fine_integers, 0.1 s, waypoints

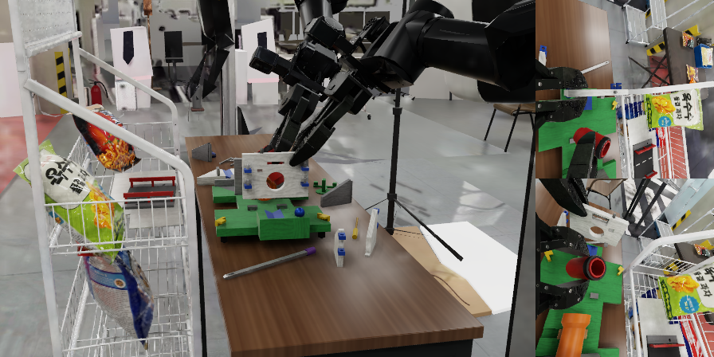R 463 -8 146, 49 46 -74, 13 -88 -46, 40. L 445 99 184, 64 -1 -77, -9 -99 -6, 12. Camera 698 1046 438, -20 -94 -29, -98 21 0
46296,-759,14572,-25386,20,-7177,3965,44453,9936,18439,-29285,1592,-10545,1195

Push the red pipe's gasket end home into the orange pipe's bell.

46302,-793,14829,-25794,2752,-5653,1960,44433,9879,18438,-29292,1629,-10579,0
